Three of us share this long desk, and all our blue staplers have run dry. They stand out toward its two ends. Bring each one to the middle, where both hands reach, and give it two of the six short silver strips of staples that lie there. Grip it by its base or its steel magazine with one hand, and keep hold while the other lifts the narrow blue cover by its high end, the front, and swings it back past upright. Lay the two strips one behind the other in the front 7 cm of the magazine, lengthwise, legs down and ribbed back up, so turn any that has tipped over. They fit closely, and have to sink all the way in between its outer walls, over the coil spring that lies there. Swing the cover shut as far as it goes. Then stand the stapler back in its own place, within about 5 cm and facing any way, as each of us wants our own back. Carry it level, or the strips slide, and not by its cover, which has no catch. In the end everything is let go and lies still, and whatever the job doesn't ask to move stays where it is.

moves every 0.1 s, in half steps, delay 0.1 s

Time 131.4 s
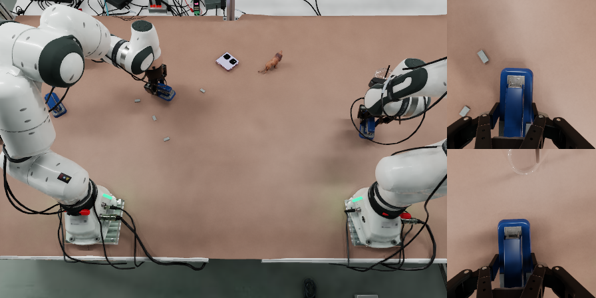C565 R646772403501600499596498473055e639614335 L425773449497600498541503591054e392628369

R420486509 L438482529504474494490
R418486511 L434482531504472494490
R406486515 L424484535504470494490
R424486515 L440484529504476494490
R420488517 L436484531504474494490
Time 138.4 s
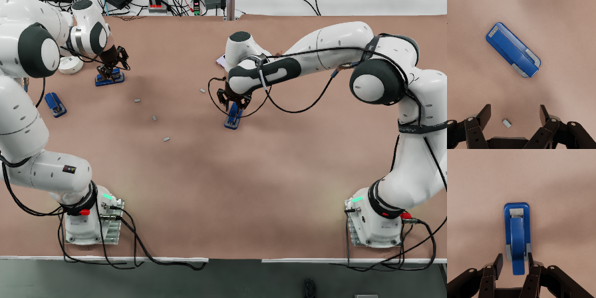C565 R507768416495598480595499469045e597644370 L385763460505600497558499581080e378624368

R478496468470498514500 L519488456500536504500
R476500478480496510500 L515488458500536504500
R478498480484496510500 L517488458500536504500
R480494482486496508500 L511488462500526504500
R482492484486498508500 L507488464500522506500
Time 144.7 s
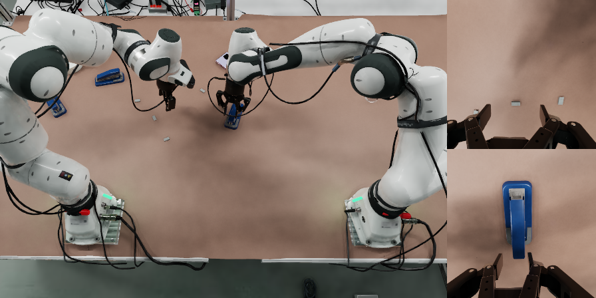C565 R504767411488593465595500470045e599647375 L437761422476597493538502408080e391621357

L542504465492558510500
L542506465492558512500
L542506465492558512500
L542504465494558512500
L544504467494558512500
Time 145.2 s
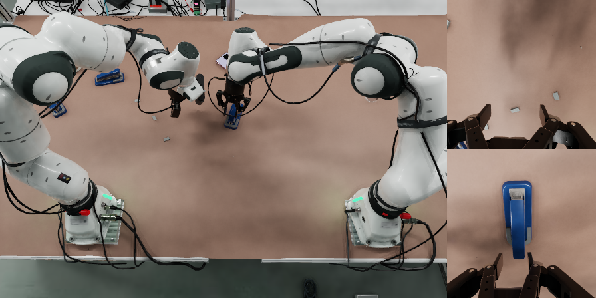C565 R504767411488593465595500470045e599647375 L445762417469595501504503400080e395622356

L542504467496558514500
L542502467496558514500
L542504465498558514500
L542504465498558514500
L540504465498558514500
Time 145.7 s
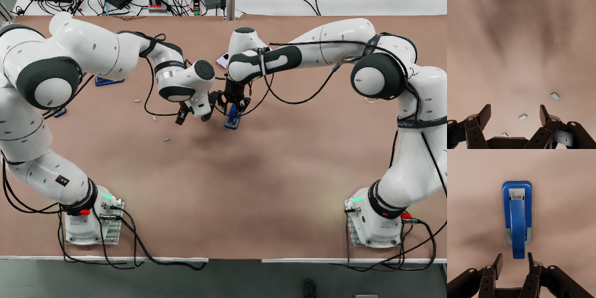C565 R504767411488593465595500470045e599647375 L454764411465592515468503405080e399623356

L540504465498558514500
L538504467500556514500
L538504467502556514500
L540506469502556514500
L542508469502558512500
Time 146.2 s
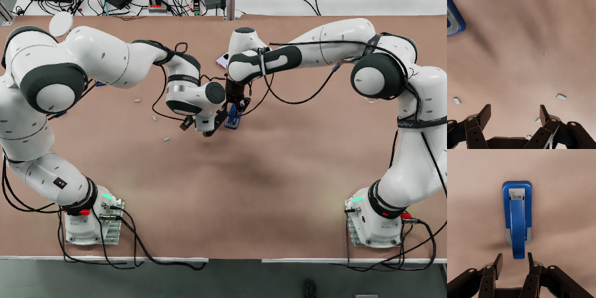C565 R504767411488593465595500470045e599647375 L464764407466589530438503422080e403624355

L542510471502558512500
L544514473504558512500
L546516475504558510500
L548518475504556510500
L548520479504556510500
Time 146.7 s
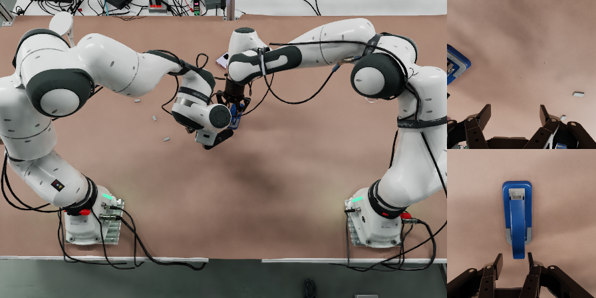C565 R504767411488593465595500470045e599647375 L474766403475585546414503448080e407625354

L550520483506556510500
L552520487506558508500
L556522489506558508500
L556522493508556508500
L558524495508556508500
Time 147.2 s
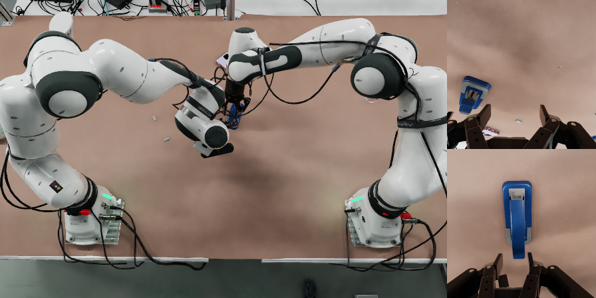C565 R504767411488593465595500470045e599647375 L485769402491581559402503482080e411628355

L540518497504540506500
L538518497504536506500
L538514499504536506500
L538514499506536506500
L526512498504526506500
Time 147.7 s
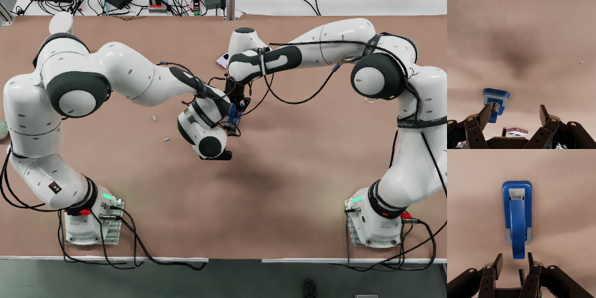C565 R504767411488593465595500470045e599647375 L494772402506577564400502507080e414631357

L522510498502522504500
L520510498502520504500
L520508498502520504500
L518508498502520504500
L518508496502520502500
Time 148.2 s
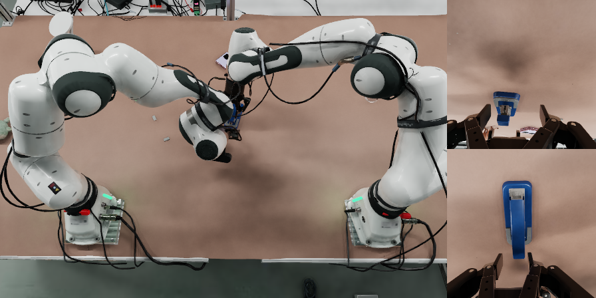C565 R504767411488593465595500470045e599647375 L498774402514575565402501520080e416633358

L518510496502520502500
L514508496500516502500
L508506496500510502500
L504504496498506502500
L502502494
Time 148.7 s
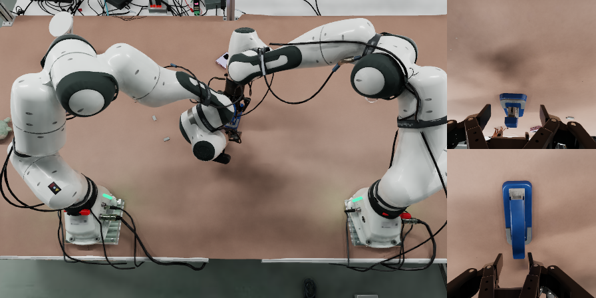C565 R504767411488593465595500470045e599647375 L501775402519574565404501528080e417634359

L500502494
L500502496
hold
hold
hold
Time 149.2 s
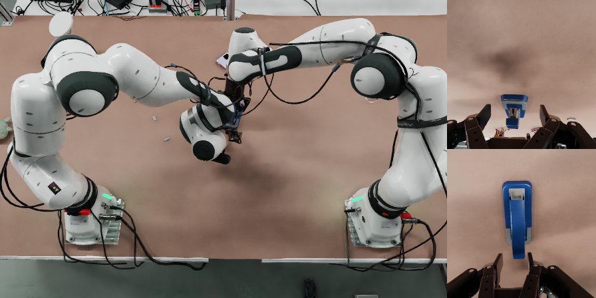C565 R504767411488593465595500470045e599647375 L501775401520574564404501529080e417634359

hold
hold
L508508516
L516516534
L525524548
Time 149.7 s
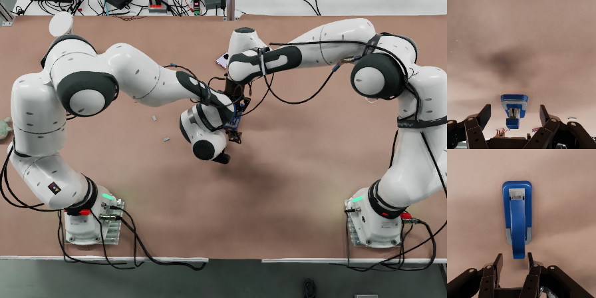C565 R504766411488593465595500470045e599647375 L501775402520574564405500530080e417634359

L527530550
L525530542
R504510496494500500500 L520528530
R506516494490500502500 L514522522
R506522494488500504500 L510516516
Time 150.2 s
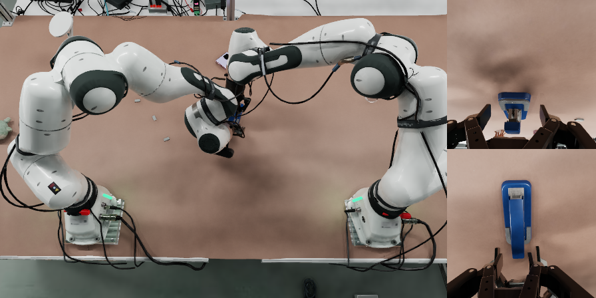C565 R505766410489592464595500470045e599647375 L505779410519574564405499530080e420639363

R504526496488500506500 L508512514
R502526496490498506500 L504508510
R496528496494498504500 L504508508
R492530496496498504500 L502508506
R490530496 L502508506
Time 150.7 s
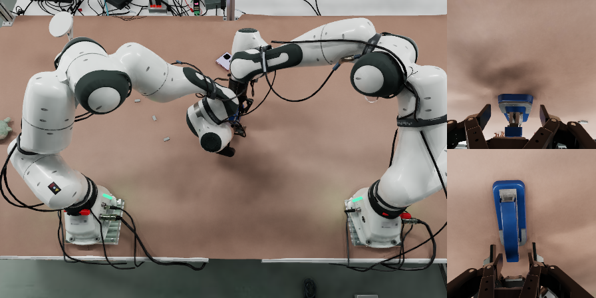C565 R507769410488591460595499469045e600648377 L506781411520574564405499530080e421641364

R488526498 L500506504
R488522500 L500506504
R486518502 L500504504
R486516502 L500504504
R486514502 L500502504
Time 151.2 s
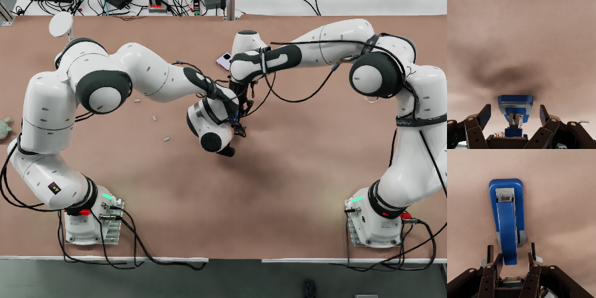C565 R508770409488590459595498469045e600649377 L506781412520574564405499530080e421641365

R486514502
R486514504
R490512504 L502500496
R494506504 L504500494
L502500496
